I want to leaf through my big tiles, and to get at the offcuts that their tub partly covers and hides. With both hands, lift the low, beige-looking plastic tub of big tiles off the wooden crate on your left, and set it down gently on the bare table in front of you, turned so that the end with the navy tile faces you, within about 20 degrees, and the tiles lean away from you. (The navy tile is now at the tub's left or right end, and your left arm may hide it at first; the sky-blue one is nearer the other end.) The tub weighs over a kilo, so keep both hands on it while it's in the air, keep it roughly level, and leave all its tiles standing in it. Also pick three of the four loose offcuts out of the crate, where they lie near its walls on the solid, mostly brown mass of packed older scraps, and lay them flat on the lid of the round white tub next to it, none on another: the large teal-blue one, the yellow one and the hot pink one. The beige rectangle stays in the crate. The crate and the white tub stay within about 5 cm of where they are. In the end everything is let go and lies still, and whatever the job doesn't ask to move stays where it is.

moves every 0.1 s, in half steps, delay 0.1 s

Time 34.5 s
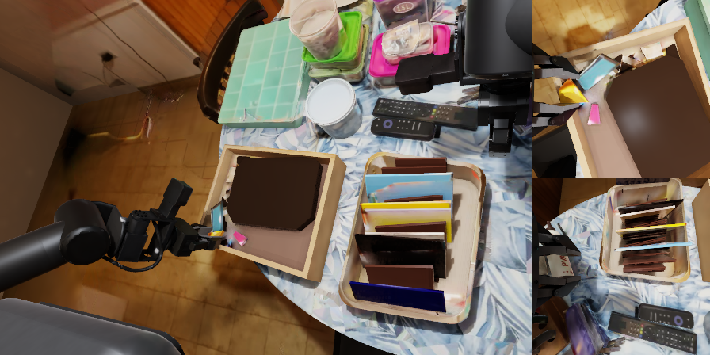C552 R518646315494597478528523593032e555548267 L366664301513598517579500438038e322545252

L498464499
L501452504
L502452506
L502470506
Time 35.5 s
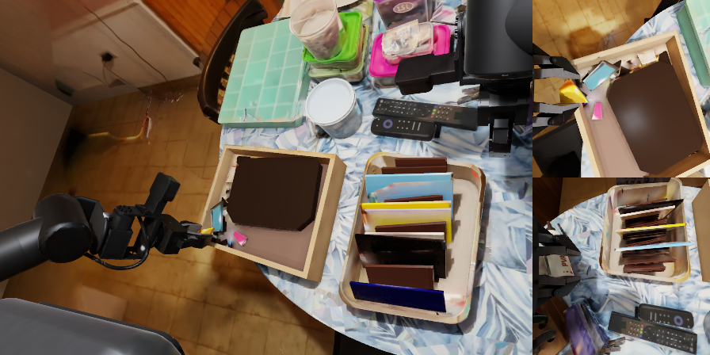C552 R518646315494597478528523593032e555548267 L366655300513598516578500438038e323540251

L558486549504512499490
L559484553504514499490
L563484552503514497490
L541488539503508497490
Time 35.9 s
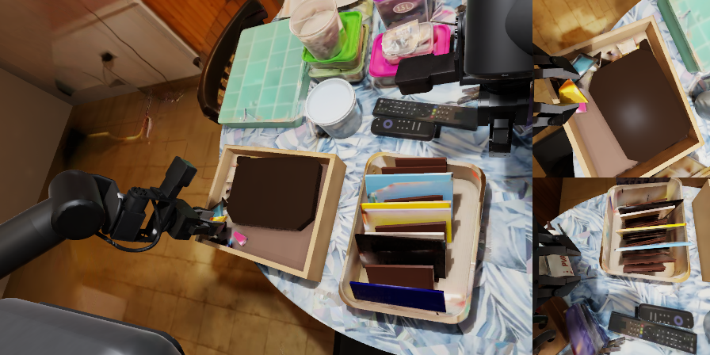C552 R518646315494597478528523593032e555548267 L375654306514598514573500432038e323550254

L541488539501508498490
L551490542500512500490
L567486551503514497490
L545488538503510497490
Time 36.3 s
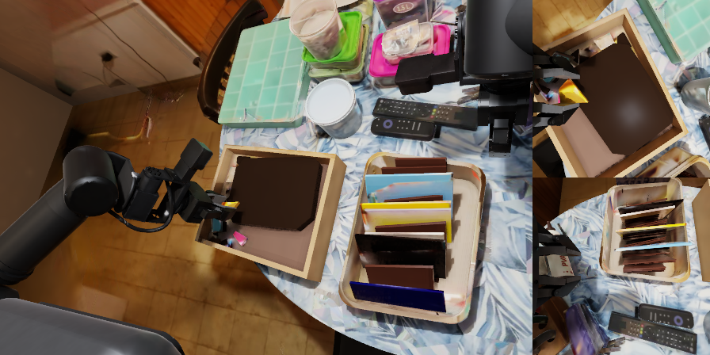C552 R518646315494597478528523593032e555548267 L386652315515598513566500425038e327568261

L545490536501510498490
L551494538500512500490
L566492545501514498490
L544494532501510498490e528502542
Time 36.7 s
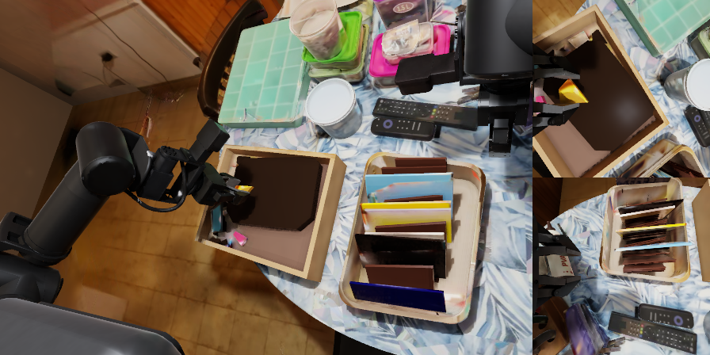C552 R518646315494597478528523593032e555548267 L396651322516598512560500420038e334578269

L543496530500510500490e528492544
L546498540501512502490
L561494544499514498490
L539496529500510500490
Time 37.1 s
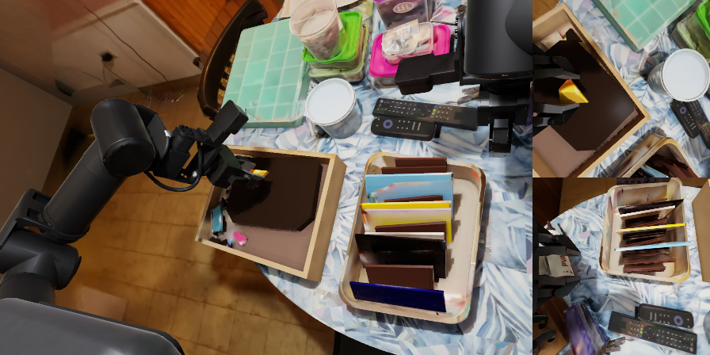C552 R518646315494597478528523593032e555548267 L404651329518598511554500416038e341579277

L539498529500510500490
L549500537500512500490e539480547
L561498544500514500490e549474553
L537496532501510502490
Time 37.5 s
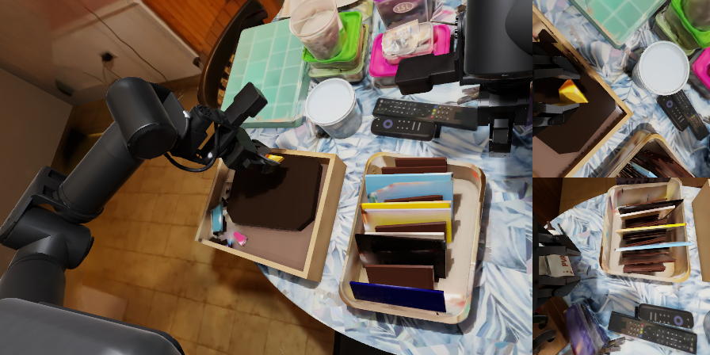C552 R518646315494597478528523593032e555548267 L416651336519598509546499411038e350578286

L539498531502510501490
L550500539500512500490
L561498542500514500490
L537498530500508500490
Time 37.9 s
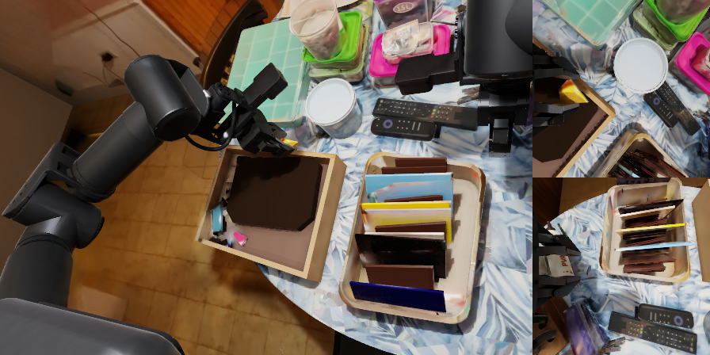C552 R518646315494597478528523593032e555548267 L425651344520598508538500408038e358575294

L539500529500510500490e538474527
L548500539500512500490e552472532
L557496545502514501490
L535498530501508502490
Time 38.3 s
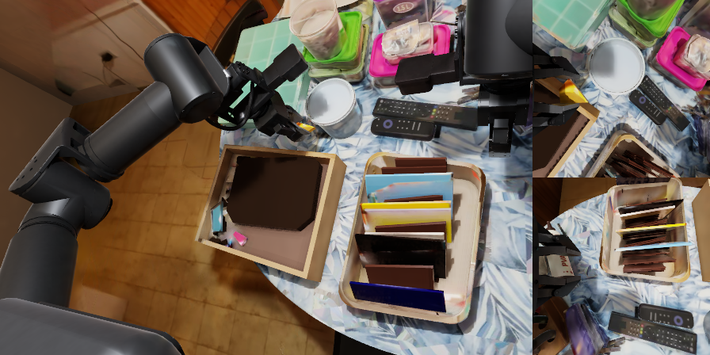C552 R518646315494597478528523593032e555548267 L435651351521598506530499405038e368572300

L533502524500508500490
L535504530500510500490
L536504528501510502490
L527502524501506502490
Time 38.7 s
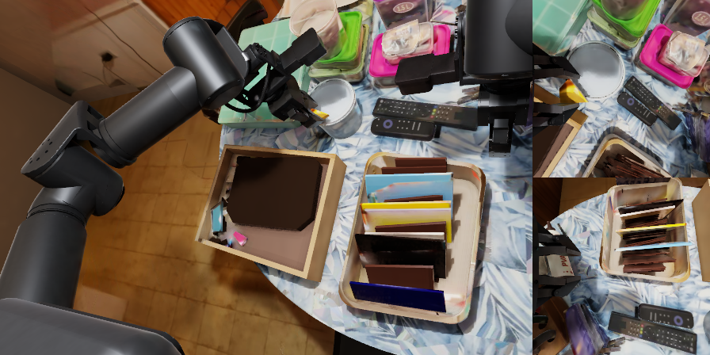C552 R518646315494597478528523593032e555548267 L443651356521598505524500403038e377570303

L521502517500504500490
L513502511
L506508507
L503512503
